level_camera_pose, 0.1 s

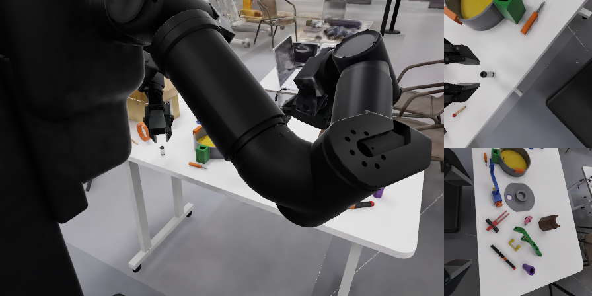R 201 380 681, 12 88 46, 82 18 -55, 107. L -209 555 978, -4 97 25, -99 0 -16, 31. Camera 631, 0 52 85, 100 1 0
R550595420512588546582518445107 L448639494496597525401500484031

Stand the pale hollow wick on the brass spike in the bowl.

L447640495495597526401499484031
